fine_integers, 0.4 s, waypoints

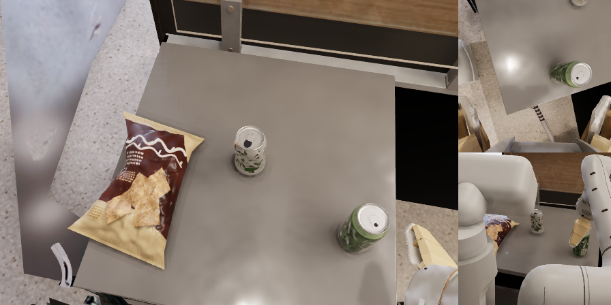R 423 -216 200, 29 21 -93, 93 -28 23, 164. Camera 316 -17 751, 46 7 -88, 14 -99 0
42310,-21621,19972,24365,18814,5768,16400

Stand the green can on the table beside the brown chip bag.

45188,-23233,18434,26262,17016,7337,11518
